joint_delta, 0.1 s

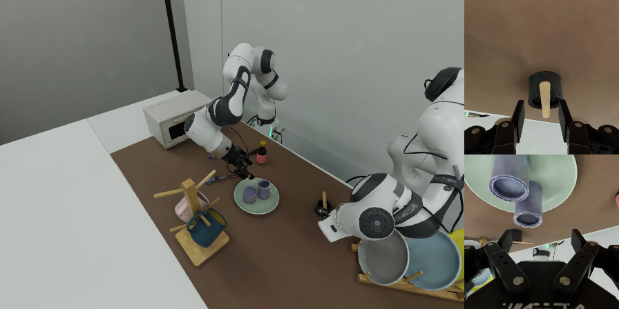R joints 9 33 15 -82 30 93 57, 516 -41 138, -52 44 -73, -65 -76 1, 81. L joints 0 7 -9 -121 -21 99 -27, 414 284 86, -50 -33 -80, 52 -85 3, 39. Camera 993 370 787, -49 -56 -66, -75 66 0

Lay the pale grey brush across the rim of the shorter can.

R496317465238420648444501 L459238466359557537538501
